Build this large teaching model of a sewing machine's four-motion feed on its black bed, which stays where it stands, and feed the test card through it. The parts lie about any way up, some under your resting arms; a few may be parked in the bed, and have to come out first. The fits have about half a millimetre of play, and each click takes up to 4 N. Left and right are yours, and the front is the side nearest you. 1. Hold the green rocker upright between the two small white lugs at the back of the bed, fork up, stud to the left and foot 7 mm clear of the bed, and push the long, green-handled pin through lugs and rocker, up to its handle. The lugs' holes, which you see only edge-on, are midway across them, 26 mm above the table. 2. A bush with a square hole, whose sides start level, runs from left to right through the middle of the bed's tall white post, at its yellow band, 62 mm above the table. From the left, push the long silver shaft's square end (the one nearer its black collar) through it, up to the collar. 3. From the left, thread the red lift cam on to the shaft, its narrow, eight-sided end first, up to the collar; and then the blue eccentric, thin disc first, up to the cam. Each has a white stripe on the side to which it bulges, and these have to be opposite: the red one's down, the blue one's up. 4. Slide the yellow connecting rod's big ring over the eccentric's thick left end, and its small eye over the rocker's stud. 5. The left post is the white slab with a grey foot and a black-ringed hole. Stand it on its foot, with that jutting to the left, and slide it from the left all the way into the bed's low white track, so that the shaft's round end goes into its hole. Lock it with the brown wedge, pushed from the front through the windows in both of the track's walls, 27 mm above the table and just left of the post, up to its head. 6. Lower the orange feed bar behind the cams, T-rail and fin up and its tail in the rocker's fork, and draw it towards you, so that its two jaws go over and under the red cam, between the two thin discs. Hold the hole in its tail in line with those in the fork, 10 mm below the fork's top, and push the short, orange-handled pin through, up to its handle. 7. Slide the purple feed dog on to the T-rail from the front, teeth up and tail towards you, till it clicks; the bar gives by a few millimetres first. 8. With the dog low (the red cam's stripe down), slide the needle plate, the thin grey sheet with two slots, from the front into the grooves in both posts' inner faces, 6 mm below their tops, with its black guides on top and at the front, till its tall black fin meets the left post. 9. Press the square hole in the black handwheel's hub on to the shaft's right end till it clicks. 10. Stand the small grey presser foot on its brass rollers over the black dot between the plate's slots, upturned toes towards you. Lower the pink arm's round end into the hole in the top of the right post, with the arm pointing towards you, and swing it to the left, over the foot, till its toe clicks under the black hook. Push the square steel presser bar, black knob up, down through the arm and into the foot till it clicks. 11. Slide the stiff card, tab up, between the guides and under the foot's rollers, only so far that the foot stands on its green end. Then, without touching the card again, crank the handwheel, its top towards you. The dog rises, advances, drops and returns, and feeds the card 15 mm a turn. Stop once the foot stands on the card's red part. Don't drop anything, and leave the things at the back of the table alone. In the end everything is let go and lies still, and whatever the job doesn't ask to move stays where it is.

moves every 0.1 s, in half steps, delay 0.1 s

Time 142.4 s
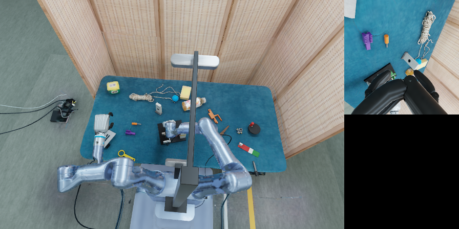C562 R494806374459576449487550585032e543705342 L411769385551570549500443582038e390712291

R514500503
R512500501
R514500503
R512500503
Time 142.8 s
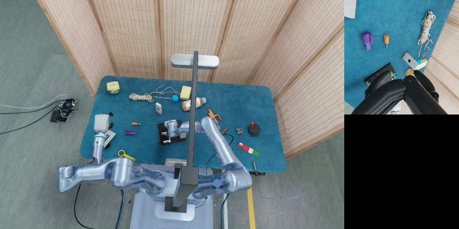C562 R496806375460576449487550585032e545705343 L411769385551570549500443582038e390712291

R508502501
R506500500
R506500500
R506500502
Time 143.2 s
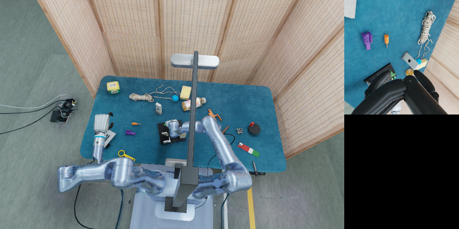C562 R498806375460576449487550585032e546705343 L411769385551570549500443582038e390712291

hold
hold
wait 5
R504500500
R504500500
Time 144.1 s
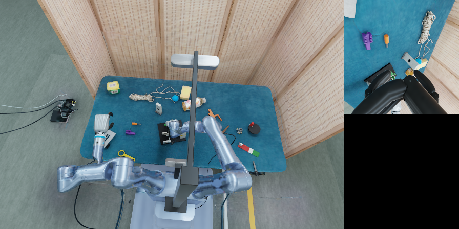C562 R498806375459576449487550585032e547704344 L411769385551570549500443582038e390712291

R506502500
R506502502
R506502502
R500500500
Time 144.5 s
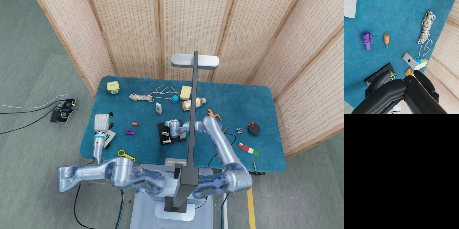C562 R498806375459576449487550585032e547704344 L411769385551570549500443582038e390712291

hold
hold
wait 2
R500500500500500500516
R500500500500500500516
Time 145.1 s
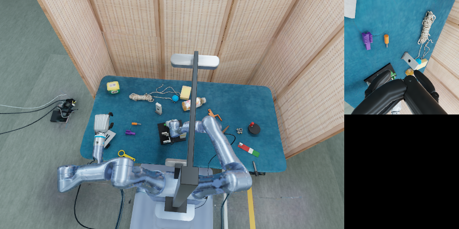C562 R498806375459576449487551585032e547704344 L411769385551570549500443582038e390712291

R500500500500500500513
R496500500500500502505
hold
hold
